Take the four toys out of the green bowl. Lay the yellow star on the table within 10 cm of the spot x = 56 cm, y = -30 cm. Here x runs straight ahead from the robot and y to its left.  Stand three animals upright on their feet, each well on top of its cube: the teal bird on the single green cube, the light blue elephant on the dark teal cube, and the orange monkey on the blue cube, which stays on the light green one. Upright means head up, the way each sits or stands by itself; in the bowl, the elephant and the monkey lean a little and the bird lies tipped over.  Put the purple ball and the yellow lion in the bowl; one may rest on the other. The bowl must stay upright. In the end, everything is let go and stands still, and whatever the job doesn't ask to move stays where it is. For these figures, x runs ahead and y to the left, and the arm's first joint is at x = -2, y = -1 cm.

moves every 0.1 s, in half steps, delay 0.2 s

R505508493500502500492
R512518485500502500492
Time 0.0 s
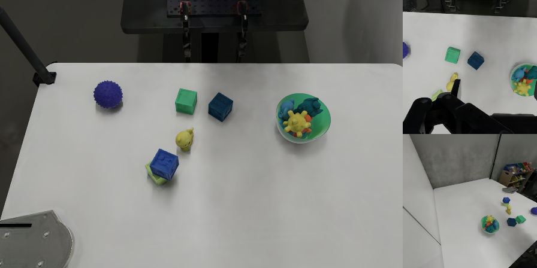C563 R519593398499600502600501503088e513509516

R526536468503506501493
R541552454503508501500
R560576437505514502500
R572590422508520503500
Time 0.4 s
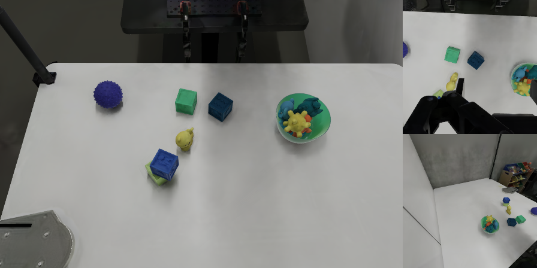C563 R520595397498600503600502503080e514508513

R584604409513526503500
R589612398515528503500
R594616390515532503500
R594620386518534504500
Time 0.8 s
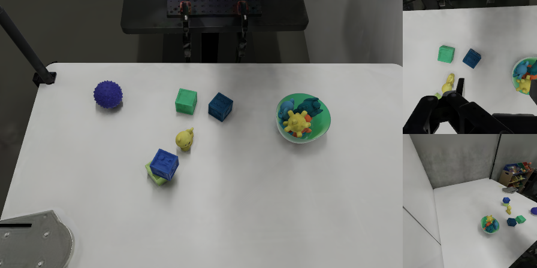C563 R529608388496600506600505494080e516505498

R591622385516536505500
R589624384517536507500
R584626384515536512500
R582628385515534512500
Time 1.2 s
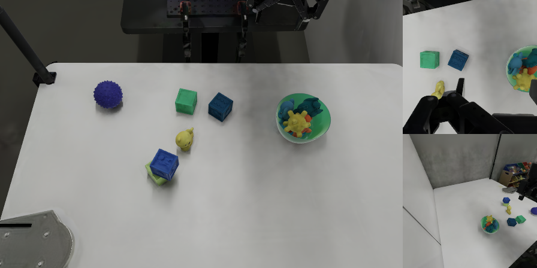C563 R542625375496599514597507478080e519507471

R582630388514532513500
R581630391514530513500
R570624401512526514500
R561618410512522514500
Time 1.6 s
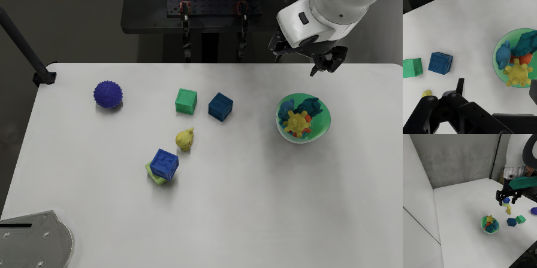C563 R553641364496598521593512465080e522515448

R545602427509516513500
R534590440508512512500
R519568459506508511500
R508550471503506510500
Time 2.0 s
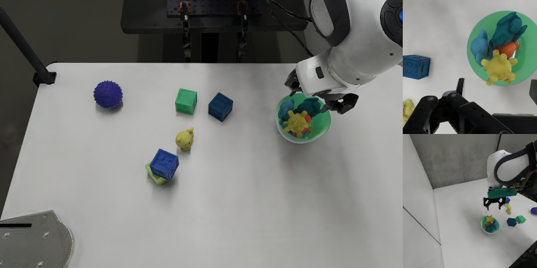C563 R564661351495596527587517454080e528532429

R499526480502502508500
R495508487502502508500
R493498490502500508500
R492494493502500508500
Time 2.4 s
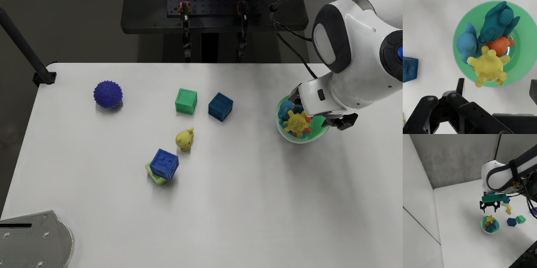C563 R567670348495596528586519452080e530540423

R491496496502500508500
R491498496502500508500
R494500497501500506500
R496500497
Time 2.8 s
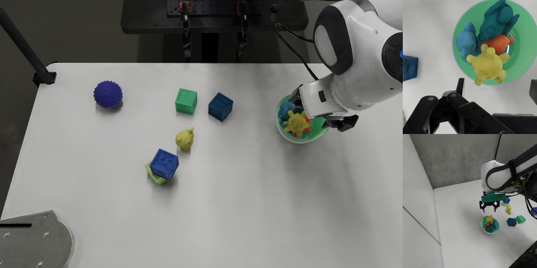C563 R567670347494596529586520452080e531541422

hold
hold
hold
hold
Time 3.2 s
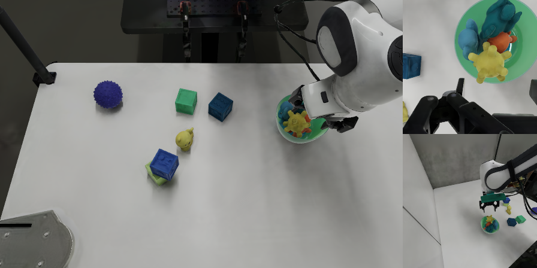C563 R566670347492595529585522452080e531542422

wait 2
R500506500
R500512500
R500514500
R500518500
R501520497
R502518495
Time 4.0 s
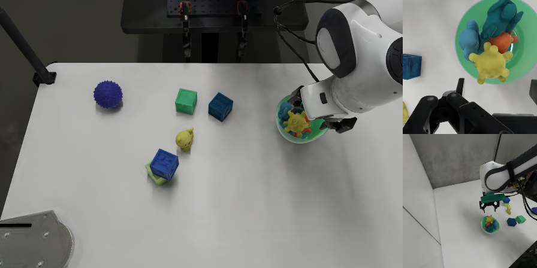C563 R566671347492595530585522452080e532542422

R502520495
R502522495
R503520494
R503522494
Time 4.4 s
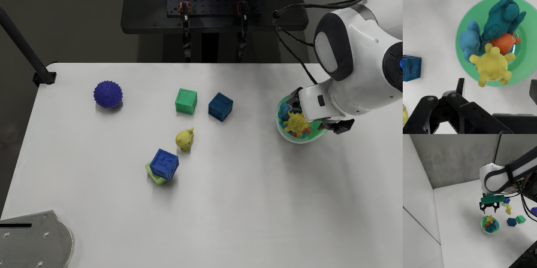C563 R566672348491595531585523453080e532543421

R503524494
R503522492
R503524494
R502524495
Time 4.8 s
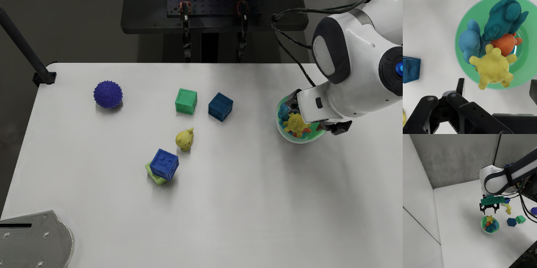C563 R565675349491595531585523453080e532545421

R503522496
R503522496
R504522498
R504520498
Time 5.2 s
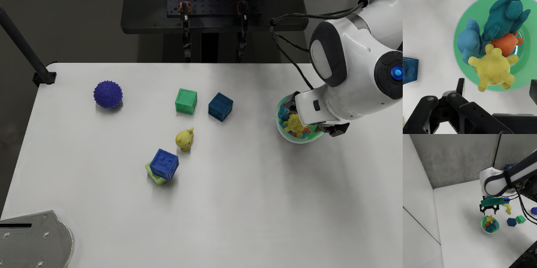C563 R565678349491595531585523453080e532546420

R502522499
R500522500
R500522500
R501522502
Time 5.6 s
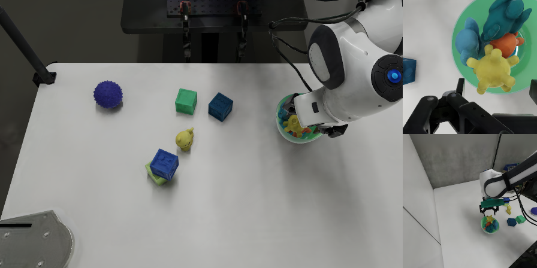C563 R565680349491595531585523453080e532547419

R501522502
R501520502
R500522504
R500522504
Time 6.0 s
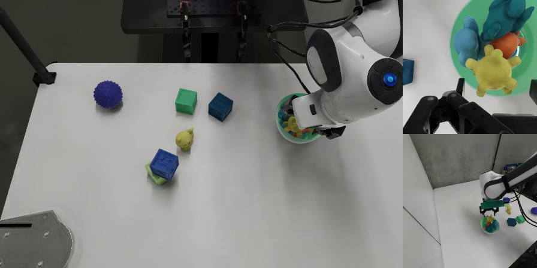C563 R565682350491595531585523453080e532548419

R500520504
R498522505
R499522507
R499520507
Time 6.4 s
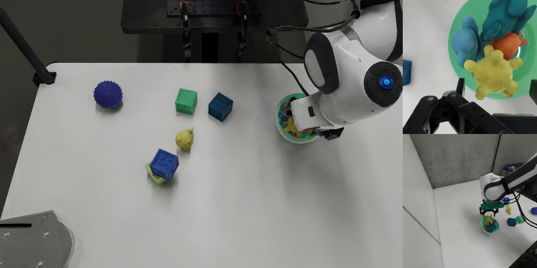C563 R565685350491595531585523453080e533549418

R498520510
R497518513
R497514511
R497508508
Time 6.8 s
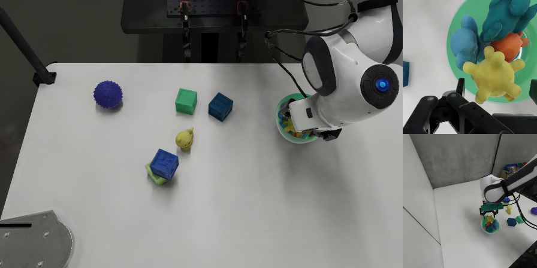C563 R565687351491595531585523453080e533550418

R498506505
R498504505
R498504505
R498504505
R498500505
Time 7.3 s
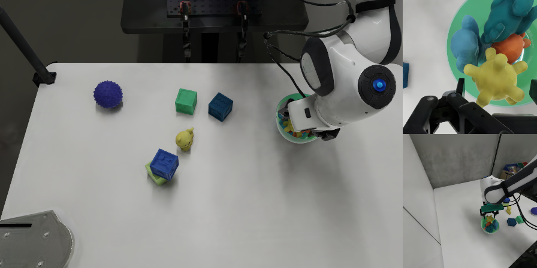C563 R565688351491595531585523453080e533550418

R498496505
R498492505
R499490503
R498490501
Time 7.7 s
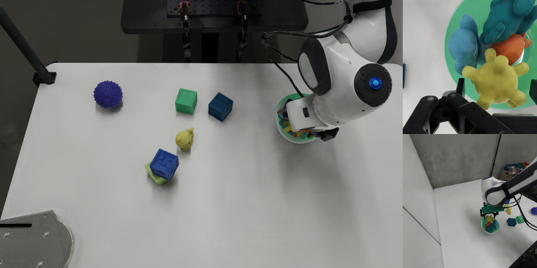C563 R565690352492595529585522452080e533550418

R500494500
hold
hold
R500504500
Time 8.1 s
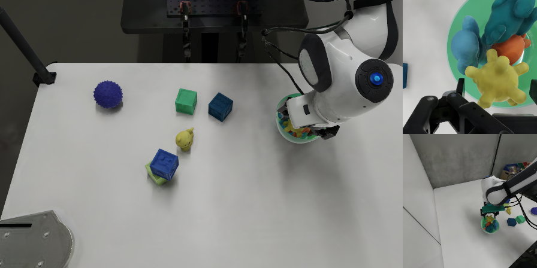C563 R565688352492595529585521452080e533549418

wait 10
R502502499500500500460
R502502499500500500460
R501500497500500500460
R501500497500500500460
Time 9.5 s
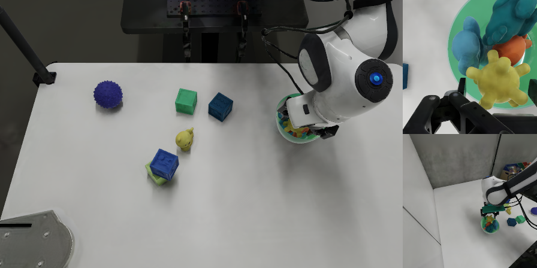C563 R564689352492595529585522452072e533549418

R501500497500500500460
R501500497500500500460
R501500497500500500460
R501500497500500500461
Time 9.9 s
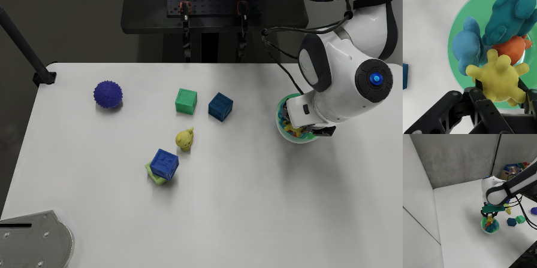C563 R564689352492595529585522452040e533549418

R501490497500500500461
R502478499500500500461
R499454498
R496432502499498498490
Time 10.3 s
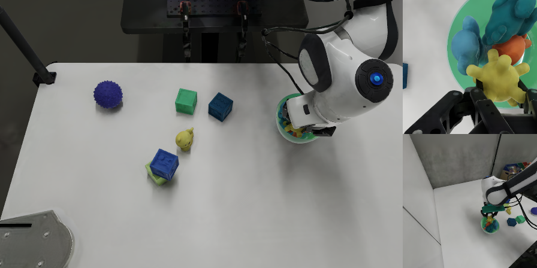C563 R565688352492595529585522452040e533548419

R463418503500490496490
R431410506501484493490
R385418512500472487490
R351428516500464482490
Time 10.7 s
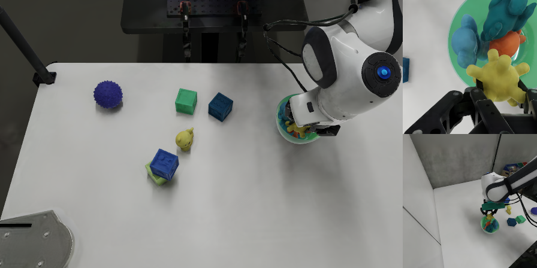C563 R564682349492596527586520453040e531546420

R326440520497452477490
R319448520495444473490
R319458520489438470490
R326464520488432468490
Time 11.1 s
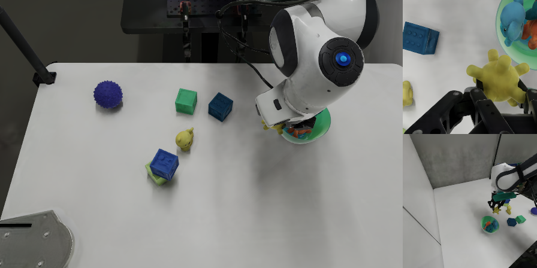C563 R543674346495597525594513468040e521538423

R329472519483428468490
R333478517481426467490
R336486513479424468490
R338492509477422469490
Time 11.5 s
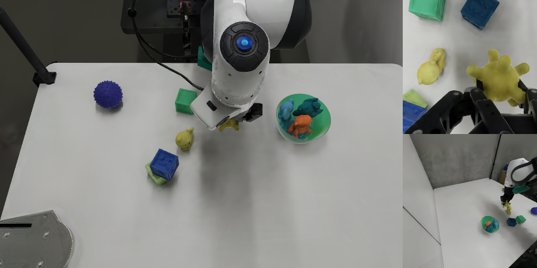C563 R514670345502598520600498498040e507533427

R341502506475422470490
R345510501474424471490
R349528495475426473490
R350542485473430474490
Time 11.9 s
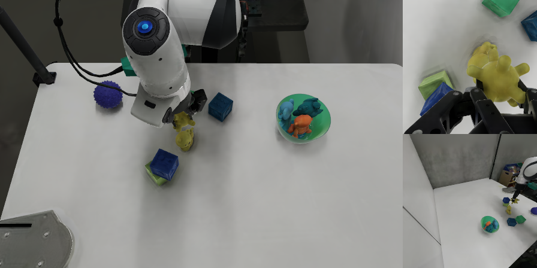C563 R485670346509599513593487536040e492533431

R354564474471434474490
R358582470472438476490
R380602468473446478490
R398616465475452482490
